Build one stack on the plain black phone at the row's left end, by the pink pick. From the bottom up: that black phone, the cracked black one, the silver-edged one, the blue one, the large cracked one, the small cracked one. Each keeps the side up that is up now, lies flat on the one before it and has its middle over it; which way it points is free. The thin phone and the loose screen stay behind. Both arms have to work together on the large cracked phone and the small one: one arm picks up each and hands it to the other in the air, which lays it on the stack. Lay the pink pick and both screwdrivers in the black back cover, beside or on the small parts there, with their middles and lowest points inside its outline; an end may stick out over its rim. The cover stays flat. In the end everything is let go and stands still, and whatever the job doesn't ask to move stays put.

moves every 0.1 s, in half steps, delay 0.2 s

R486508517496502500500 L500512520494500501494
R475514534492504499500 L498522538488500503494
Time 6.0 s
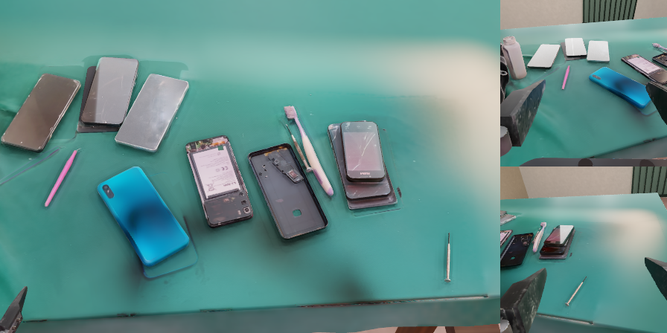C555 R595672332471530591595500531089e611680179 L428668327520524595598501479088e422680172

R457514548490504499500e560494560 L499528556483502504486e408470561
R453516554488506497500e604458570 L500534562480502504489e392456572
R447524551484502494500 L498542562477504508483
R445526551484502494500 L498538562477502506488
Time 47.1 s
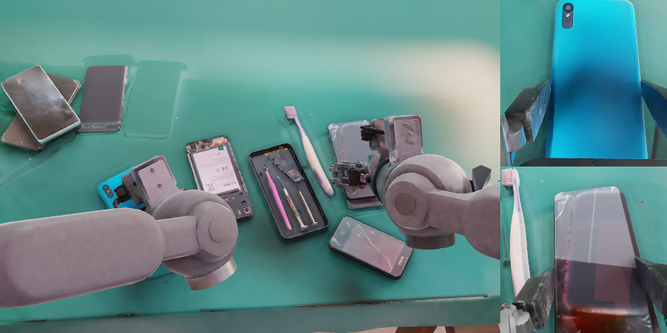C555 R549710395491575566599500514071e619614295 L461713372464577553583501556077e419609294

R498500500500500500489 L498502500500500500488
R500488500 L500490500
R500474500 L500476500
R490458497 L493460507
R480444496 L486446519
R469442491 L479442526
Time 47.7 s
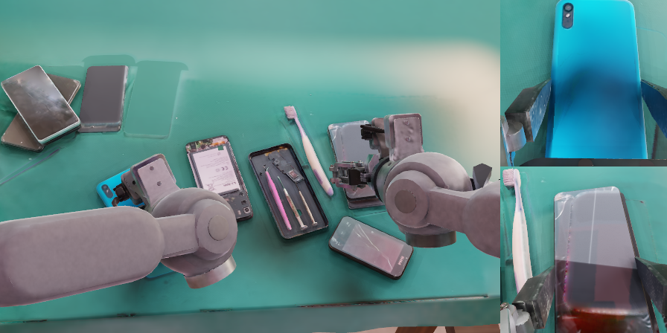C555 R549709394491575565599500514072e619613295 L461712371463577552583501556077e418609294

R465442489 L477442530
R475462493e502498498 L484460523
R486480499e504506498 L493480511e491502493
L500494502e492508497
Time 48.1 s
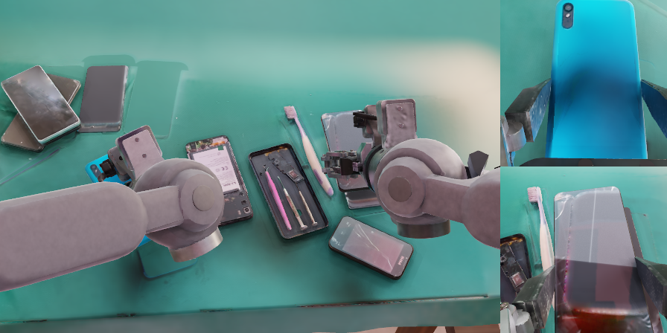C555 R545700392492575566599500513072e619609295 L458703375464577552583502555077e416604291

L500496500
L500494502
L500494502
L500494502
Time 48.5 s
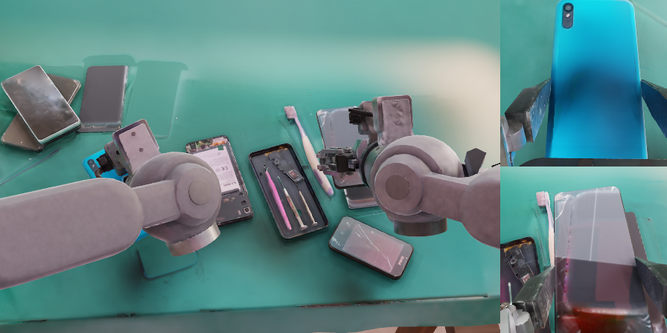C555 R543698392491575566599500514072e619610295 L457701376464577553583501556077e415605291

L500494502
hold
hold
hold
hold
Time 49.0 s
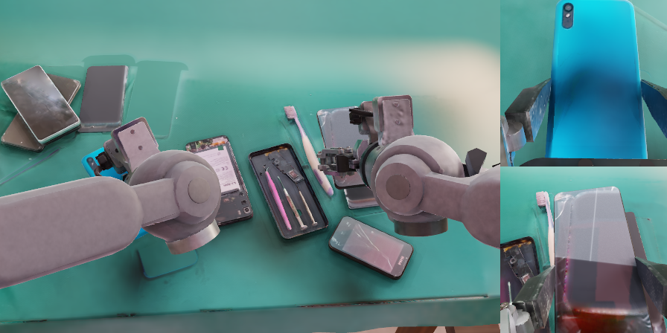C555 R543698392491575566599500514072e620610295 L457700376464577553583501556077e415605291

R482498494500486500490 L487500515
R465496487500474500490 L473500530
R458494482500468500490 L455498546
R458494480500464500490 L451500549
R458494480500462500490 L447500551500496500490
R460494482500464500490 L447500551e492526499
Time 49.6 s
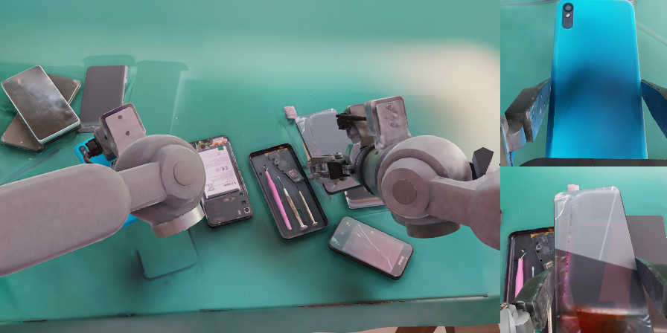C555 R535697390478574563594500533072e621609294 L452700382464577553583501555077e414605290

R460494482500464500490 L447502551e492530499
R459492484500464500490 L449504551500496498490
R461492484500466500490 L451500551
R459492486500464500490 L449498553502496500490
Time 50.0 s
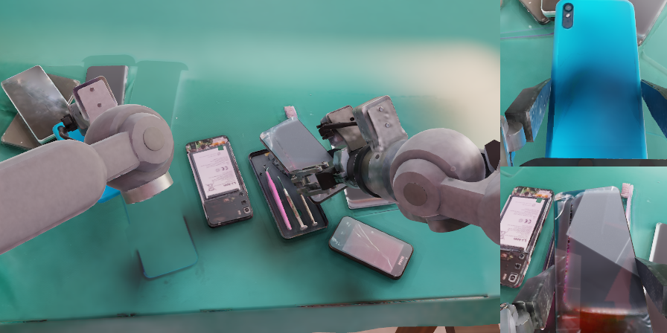C555 R527696386463574556583500555072e622608293 L443699391463577553583501556077e412608290

R455494484500464500490 L453498554
R457494486500464500490 L453500552e509526509
R455494484500464500490 L451500551500496500490e511530511
R457492488502464500490 L453502552
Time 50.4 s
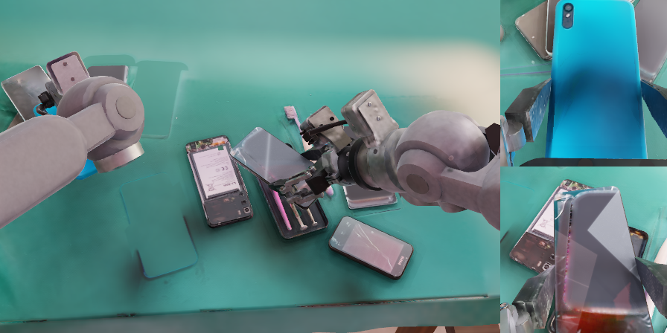C555 R516695381448574542563501578072e620605294 L433699402463577553582501557077e414611291

R455490488502464500490e460478522 L453500552
R455492488500464498490e455480524 L449498551
R457492488502464498490 L449502551502496500490
R455492490502464500490 L449504551
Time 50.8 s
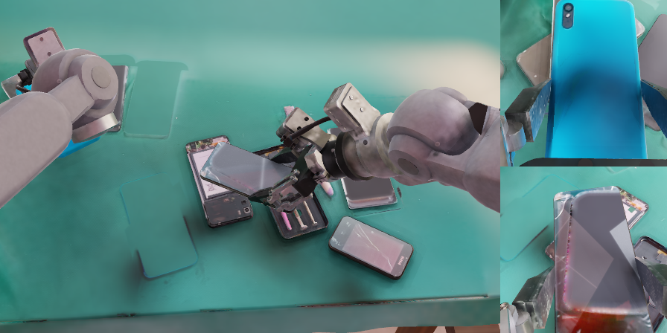C555 R508694377439574528543501590072e615603297 L425699411463577552582501557077e417614293

R455494486500464500490 L454514544
R455496486500464500490 L456522536500494500490
R453496485500464500490 L472526519
R455498486500464500490 L485526507
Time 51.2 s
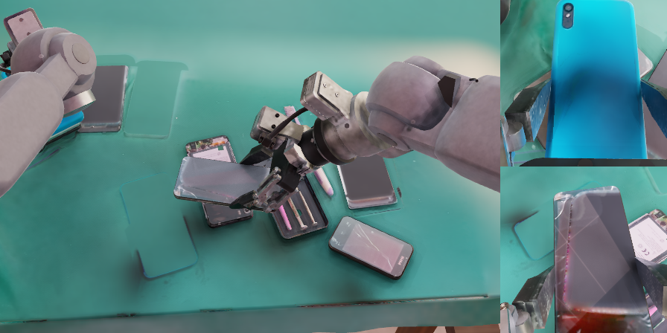C555 R498692373434574509513500599072e604602302 L416700422463577552581500558077e423618297

R457498488500466500490e439524524 L496520500
R463500490500472500490e446526521 L500514500
R464496495500478502490 L502508502
R473496493502482500490 L502506502500500502514
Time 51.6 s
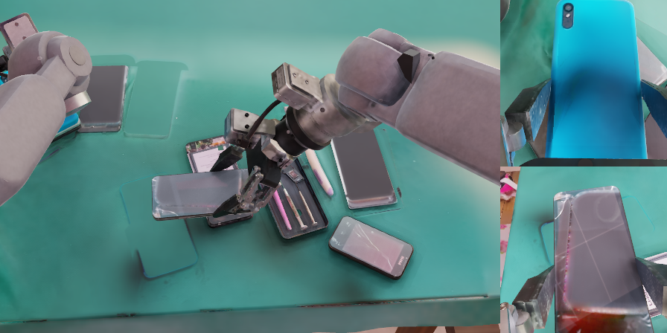C555 R490691369434575493490500600072e594604307 L413704423462577551580500560077e427621299

R478496496502486500490 L500504502500500502512
R480496494500488500490 L502504500500502500511
R482498496500490500490 L500504498500500500505
R482498494500490502490e477520506 L500504498
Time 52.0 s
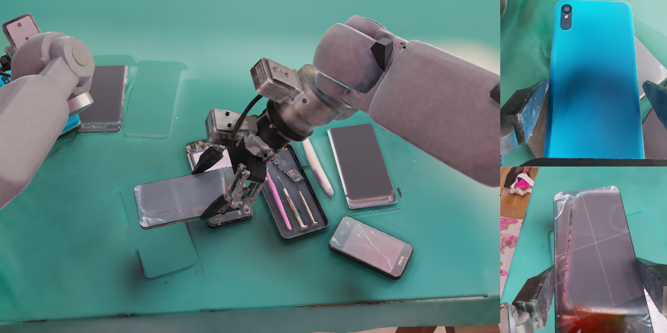C555 R485690368435575485477500597072e586606309 L413704424461577551580500560084e428622299

R482498494500488502490e479522506
R482498494500490502490
R488498499
R496500500
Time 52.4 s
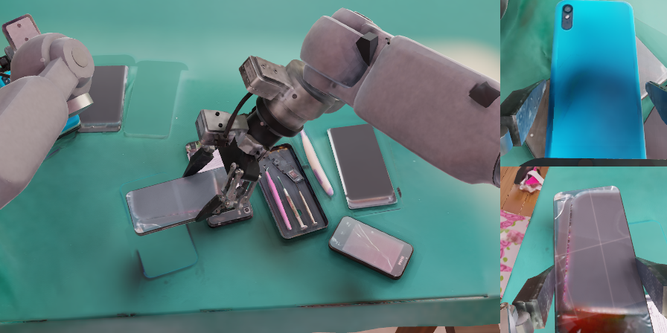C555 R482690366437575479468500595072e581609310 L413704424461576551580500560088e427622299

hold
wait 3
L500480498500502500500
L502458498500504500500
L516448483502520500500
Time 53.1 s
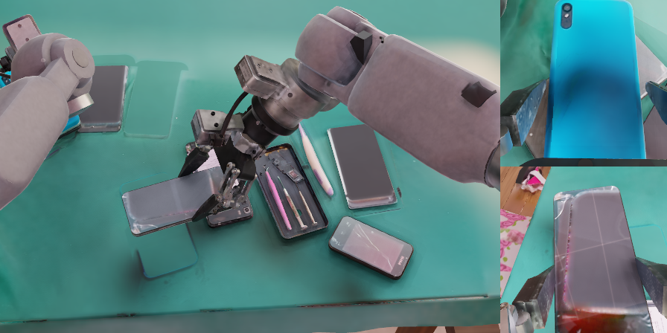C555 R481690366437575478467500594072e580610310 L413704423461577551580501559088e426621298

L531454469502534500500
L545474454500542498500
L559482452500544498500
L557488449500542500500
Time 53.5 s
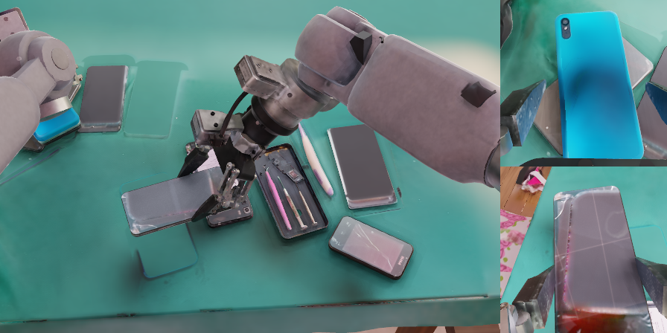C555 R481690366437575478467500594072e580610310 L416696420469576558588500547088e416614292

L553490449500540500500
L553490449500542498500
L549488449500542498500
L547488448500540500500
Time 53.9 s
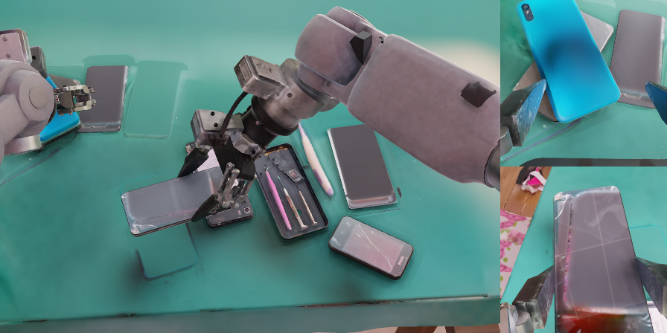C555 R481690366437575478467500594072e580610310 L425694412485576564597500523088e404609283

L549490449500540500500
L549490449500540498500
L543488448502538498500
L543488450502538500500
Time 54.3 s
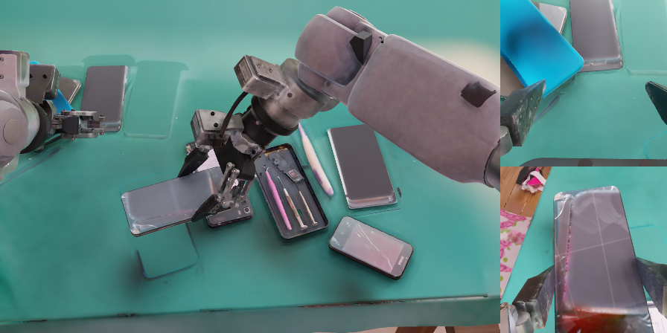C555 R481690366437575478467500594072e580610310 L435692401507575565599499489088e396605274

L547490450500540500500
L545488450500540500500
L541488450502538498500
L541488452502538498500
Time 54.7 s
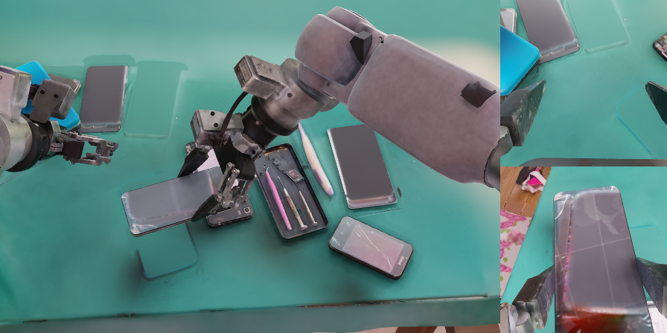C555 R481690366437575478467500594072e580610310 L444690392526575561592500462088e392603267

L543488450500538500500e499478488
L543486452502538500500e501476492
L541486452502540500500
L543490452500540500500
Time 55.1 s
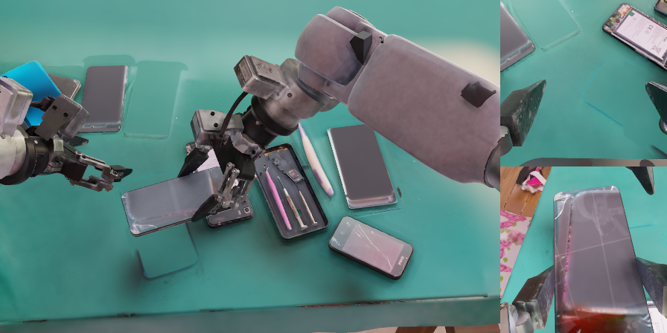C555 R481690366437575478467500594072e580610310 L453688382542574552578499438088e390601264

L540488456502538500500
L536488459502534500500
L532490465502530500500
L525490474502524500500
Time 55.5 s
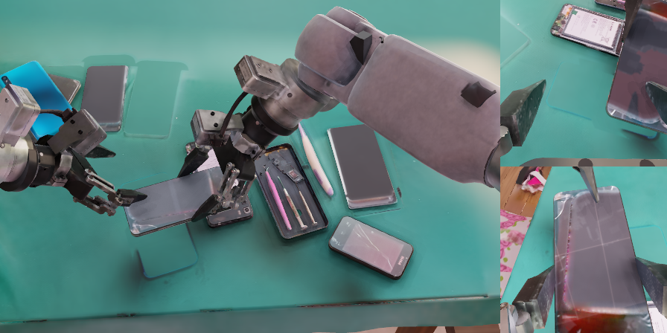C555 R481690366437575478467500594072e580610310 L462686372556574539557500418088e391598264

L511492487500512500500e500508502
L509494491500510500500e498508500
L513494487502512498500
L511494487502510498500
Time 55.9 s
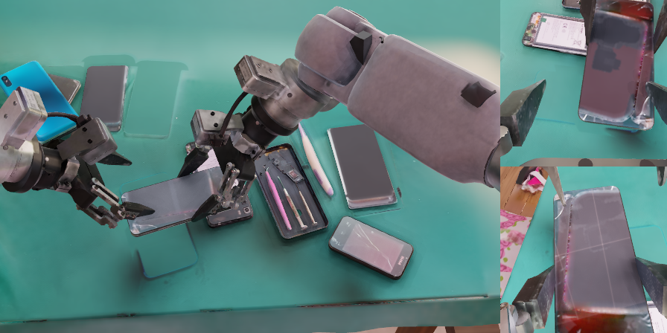C555 R481690366437575478467500594072e580610310 L467685367560574530545500411088e391598265

L513494487500508500500
L513494487500510500500
L515494487500510500500
L511494491502508500500
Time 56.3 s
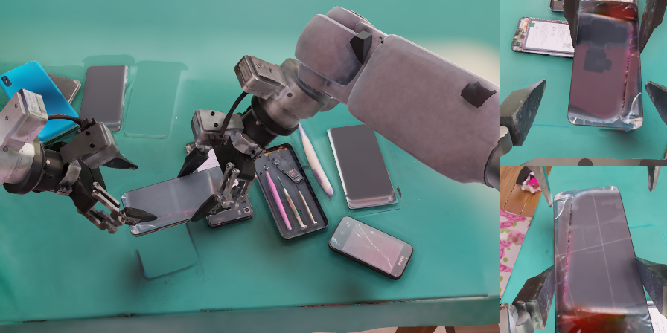C555 R481690366437575478467500594072e580610310 L469685364563573526539500408088e391599265

L509494495502508500500
L506494497
L502496500
L500496502
